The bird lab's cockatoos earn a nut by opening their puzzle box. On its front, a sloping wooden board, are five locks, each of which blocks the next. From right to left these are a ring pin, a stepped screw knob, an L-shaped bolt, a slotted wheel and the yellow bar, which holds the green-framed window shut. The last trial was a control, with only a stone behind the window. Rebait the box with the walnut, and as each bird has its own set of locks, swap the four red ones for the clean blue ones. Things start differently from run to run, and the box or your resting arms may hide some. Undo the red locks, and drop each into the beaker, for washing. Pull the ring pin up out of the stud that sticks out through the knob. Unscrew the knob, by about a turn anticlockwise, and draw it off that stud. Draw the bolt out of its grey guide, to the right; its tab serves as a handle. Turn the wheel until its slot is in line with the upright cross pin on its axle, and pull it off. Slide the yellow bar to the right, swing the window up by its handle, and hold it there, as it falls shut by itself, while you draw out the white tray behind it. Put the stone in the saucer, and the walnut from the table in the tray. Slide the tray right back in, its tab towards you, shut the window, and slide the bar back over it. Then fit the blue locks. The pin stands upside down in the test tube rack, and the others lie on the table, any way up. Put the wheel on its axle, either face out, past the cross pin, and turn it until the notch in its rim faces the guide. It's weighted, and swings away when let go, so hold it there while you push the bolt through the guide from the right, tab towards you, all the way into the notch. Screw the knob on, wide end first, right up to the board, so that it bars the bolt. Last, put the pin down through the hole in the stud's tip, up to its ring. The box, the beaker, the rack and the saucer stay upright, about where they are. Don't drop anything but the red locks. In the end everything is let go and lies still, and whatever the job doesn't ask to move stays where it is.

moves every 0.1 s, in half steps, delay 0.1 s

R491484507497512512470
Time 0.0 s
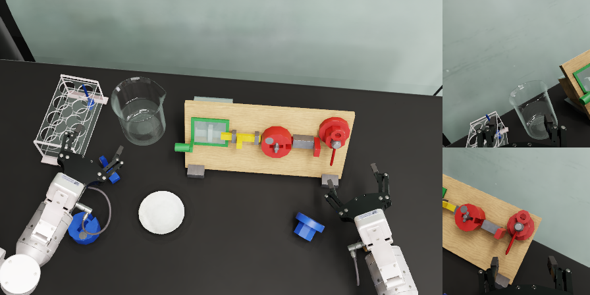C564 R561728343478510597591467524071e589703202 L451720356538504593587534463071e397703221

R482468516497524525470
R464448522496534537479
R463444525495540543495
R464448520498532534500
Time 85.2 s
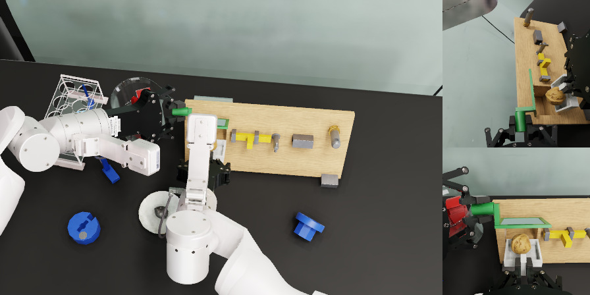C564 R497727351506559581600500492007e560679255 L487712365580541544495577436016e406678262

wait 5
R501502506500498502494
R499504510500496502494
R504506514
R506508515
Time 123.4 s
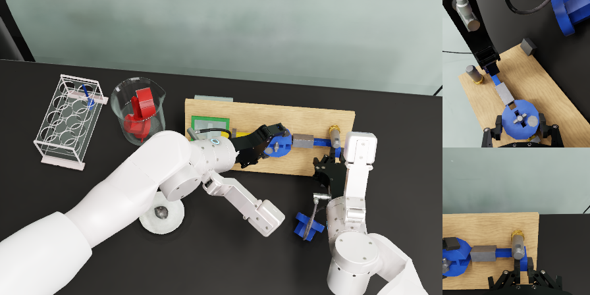C564 R555730355508543590600501491010e597677236 L529729358566561545448579469054e432670271

R486500502
R488500501
R486500500
R486500500
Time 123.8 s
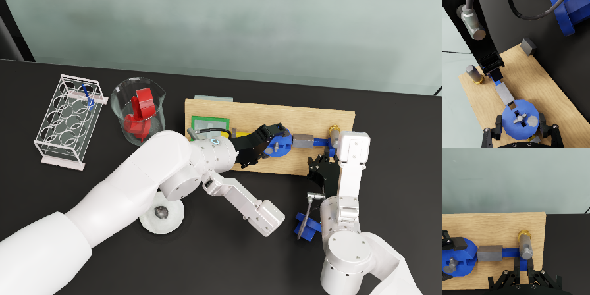C564 R553730356508543590600501491010e596677237 L529729358566561545448579469054e432670271

R486500502
R486500502
R486500502
R488500499
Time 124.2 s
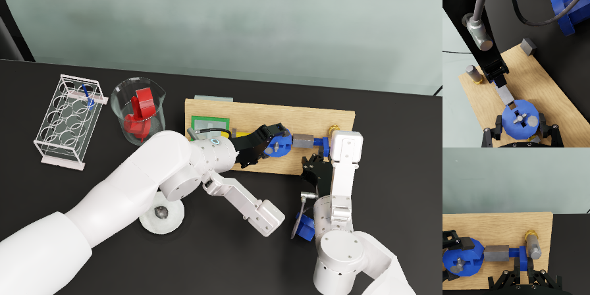C564 R550730356508543590600501491010e594678238 L529729358566561545448579469054e432670271

R490500499
R488500501
R488500501
R490500501
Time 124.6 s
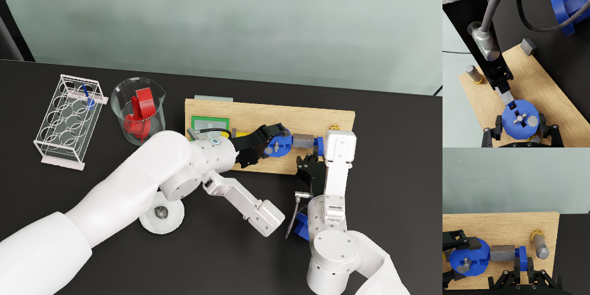C564 R548730356508543590600501491010e593678238 L529729358566561545448579469054e432670271

R490500501
R490498499
R492498499
R494500501
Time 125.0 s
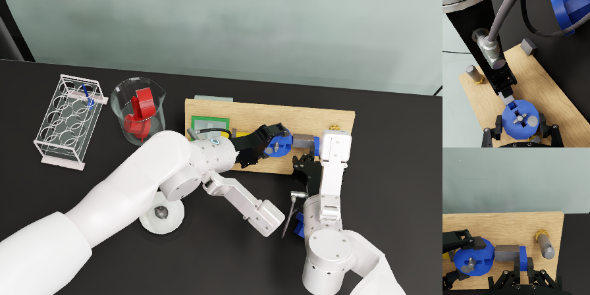C564 R547730356508543590600501491010e592678239 L529729358566561545448579469054e432670271

R494500501
R494500499
R494498499
R494498499
R494500499
R496500500
R496500500
R496500500
R496500500500500500520 L500500500500500500518
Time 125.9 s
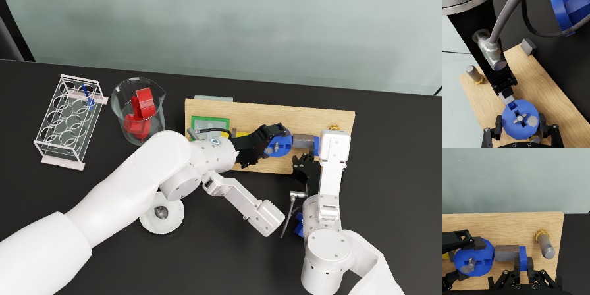C564 R547730356508543590600501491010e592678239 L529729358566561545448579469054e432670271

R496500500500500500520 L500500500500500500518
R498500500500500500516 L497498504500500502513
R508502499 L495496507
R508502499 L497496506
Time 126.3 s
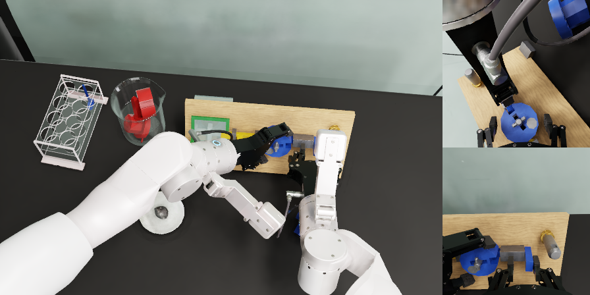C564 R545730356507543590600501492027e591679240 L529730357566561544447579469070e432670271

R508502499 L496498502
R506502499 L498498502
R503490473 L481484492
R498478450 L465468480
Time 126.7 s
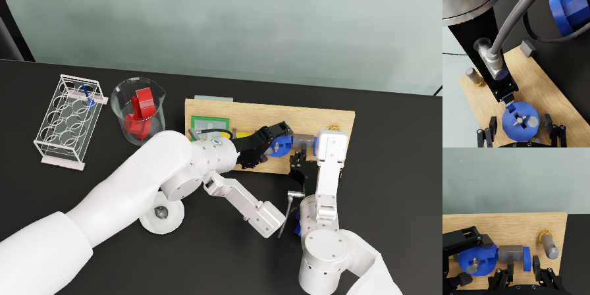C564 R546730355508543590600501491027e592679239 L529729357566562544447579469071e431670272

R487482425506514497540 L461450481
R483490411511528495540 L470438482
R466526399516534496532 L459430495
R464550402518538496513 L446430505
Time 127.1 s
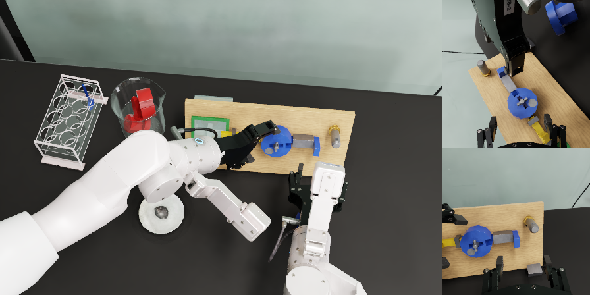C564 R546726341524535591597498475062e591683234 L521720353565562544447578469071e419668271

R463584408512532497505e390650409 L437460510
R472600419510530499500 L440488507
R493610426502530502500 L464502504
R491588443502524500500e402560427 L490502499
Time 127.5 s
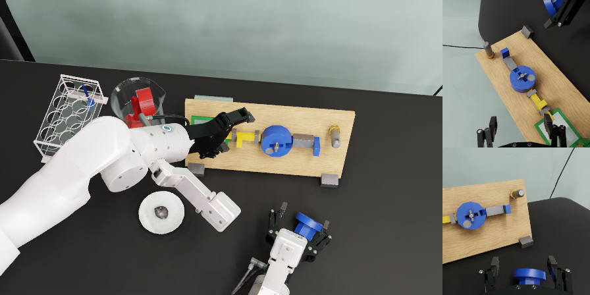C564 R540738325545522587589499454070e573705222 L510713355565562544447579469071e410664270

R496546470500514500500e443530459 L502500496
R498528484496506502500
R502504500
hold
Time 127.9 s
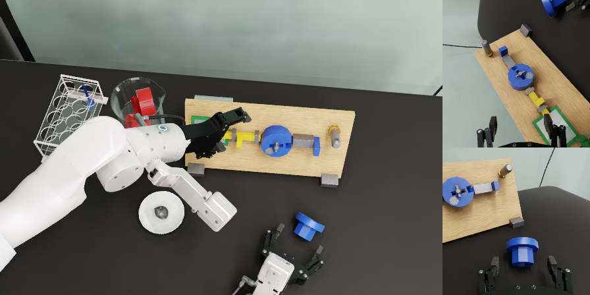C564 R539747320552521583585499447071e563711214 L510713354565562544447579469071e409664270

hold
hold
R508502513
R515506524
R519506526
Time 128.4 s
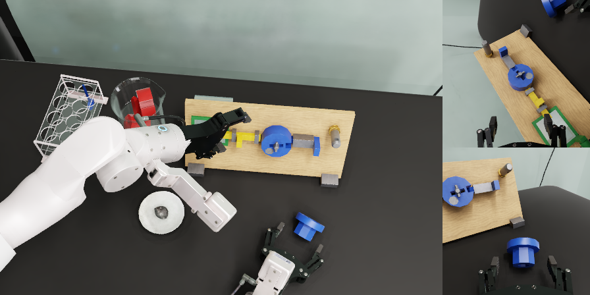C564 R540747321552521583585499447071e562712214 L510713354565562544447579469071e409665270

R515506520e480510482
R508504513e473514473
R508512503
R509508507
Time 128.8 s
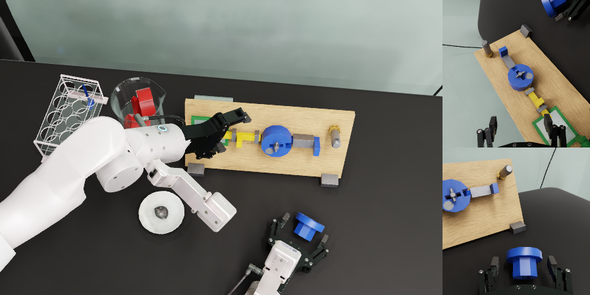C564 R543748325552521583585500447071e559712213 L510713354565562544447579469071e409665270

R507504511
R508502513e485504492
R508502515e482506488
R507508505
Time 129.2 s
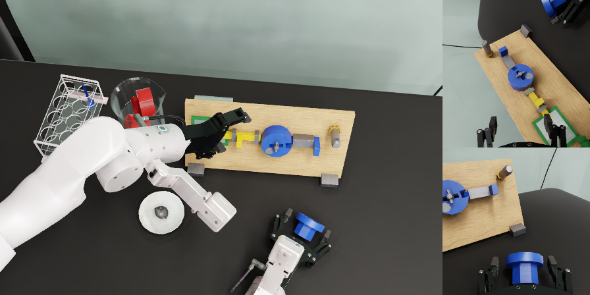C564 R544748327552520583585500447071e558713212 L510713354565562544447579469071e409665270

R504506502498500500472
R500502500498498500472
R500502500500500500480
R502502500500500500490
